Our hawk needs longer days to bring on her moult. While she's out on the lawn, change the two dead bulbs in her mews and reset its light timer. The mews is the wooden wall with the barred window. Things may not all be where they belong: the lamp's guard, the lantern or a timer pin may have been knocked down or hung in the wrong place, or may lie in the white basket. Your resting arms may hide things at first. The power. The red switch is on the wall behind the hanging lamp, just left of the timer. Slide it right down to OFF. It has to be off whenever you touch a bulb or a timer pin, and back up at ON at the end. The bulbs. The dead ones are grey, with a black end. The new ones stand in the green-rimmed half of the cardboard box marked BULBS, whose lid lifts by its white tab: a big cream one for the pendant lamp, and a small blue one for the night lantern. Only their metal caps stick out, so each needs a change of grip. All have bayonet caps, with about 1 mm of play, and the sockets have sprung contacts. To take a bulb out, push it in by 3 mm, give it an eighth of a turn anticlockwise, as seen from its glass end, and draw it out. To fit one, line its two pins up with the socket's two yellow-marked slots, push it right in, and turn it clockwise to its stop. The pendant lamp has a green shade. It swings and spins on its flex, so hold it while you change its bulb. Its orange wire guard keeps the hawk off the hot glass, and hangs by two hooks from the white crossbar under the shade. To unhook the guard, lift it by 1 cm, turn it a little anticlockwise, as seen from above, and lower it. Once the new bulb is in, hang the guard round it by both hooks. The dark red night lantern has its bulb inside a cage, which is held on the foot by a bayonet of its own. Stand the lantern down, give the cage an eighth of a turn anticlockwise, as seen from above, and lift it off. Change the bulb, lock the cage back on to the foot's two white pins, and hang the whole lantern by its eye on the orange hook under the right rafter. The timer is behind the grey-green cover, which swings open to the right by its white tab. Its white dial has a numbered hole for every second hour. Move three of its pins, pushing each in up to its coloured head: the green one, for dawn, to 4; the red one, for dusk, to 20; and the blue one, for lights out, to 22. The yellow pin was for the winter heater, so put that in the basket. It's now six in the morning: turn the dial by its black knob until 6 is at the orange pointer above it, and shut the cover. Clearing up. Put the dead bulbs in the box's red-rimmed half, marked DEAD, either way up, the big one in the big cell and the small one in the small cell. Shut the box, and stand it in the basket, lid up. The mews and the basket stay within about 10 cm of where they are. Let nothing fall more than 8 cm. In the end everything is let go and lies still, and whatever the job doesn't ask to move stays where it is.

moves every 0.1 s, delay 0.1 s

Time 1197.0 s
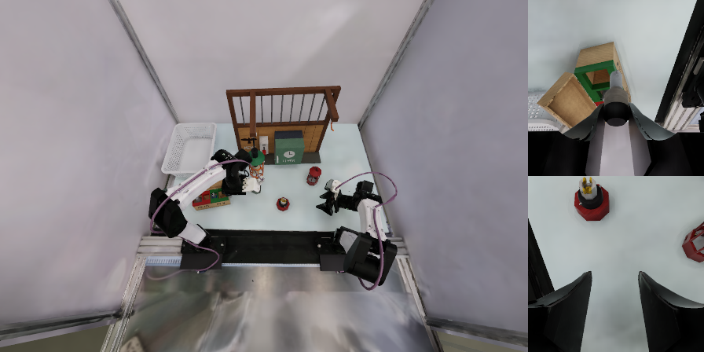C559 R556710341419542542546499589050 L454699349501600502493502400025

L459503506499498501490
L467502506
L469501504499500501490
L468501503499500501490
